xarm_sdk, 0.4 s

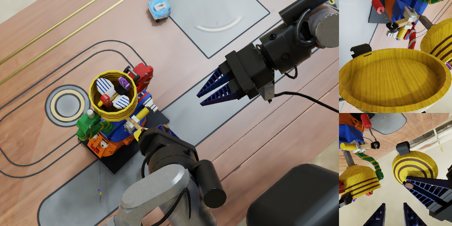R 382 -104 275, 17 88 -45, -85 36 38, 24. L 385 2 257, 58 -29 -76, 78 48 41, 16. Camera 142 183 1201, 26 -21 -94, -63 -78 0
right.set_servo_cartesian([381.7, -104.0, 275.0, 140.0, 54.0, -147.4])
right.set_gripper_position(195)
left.set_servo_cartesian([384.6, 1.5, 257.3, 151.8, 30.2, 106.4])
left.set_gripper_position(131)

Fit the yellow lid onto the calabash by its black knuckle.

right.set_servo_cartesian([377.4, -77.2, 272.6, 122.5, 46.6, -164.0])
right.set_gripper_position(186)
left.set_servo_cartesian([384.5, 1.4, 257.4, 151.8, 30.2, 106.4])
left.set_gripper_position(0)
